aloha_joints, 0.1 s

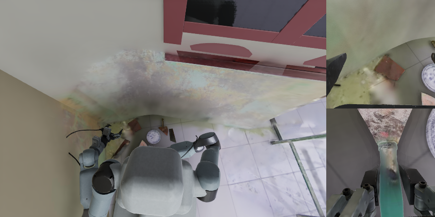R joints -22 72 -88 96 72 -30 39, 156 83 37, 12 32 -94, 93 -38 -1, 27. L joints 117 -76 -72 -135 -19 33 38, 287 336 358, 76 -21 -61, -25 -97 2, 101. Camera 71 -17 1433, 34 2 -94, 8 -100 1
[2.050, -1.330, -1.263, -2.358, -0.340, 0.579, 0.667, 1.00, -0.388, 1.251, -1.538, 1.677, 1.258, -0.532, 0.687, 0.26]

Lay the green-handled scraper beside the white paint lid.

[2.050, -1.330, -1.263, -2.358, -0.340, 0.579, 0.667, 1.00, -0.384, 1.258, -1.556, 1.651, 1.255, -0.515, 0.672, 0.00]
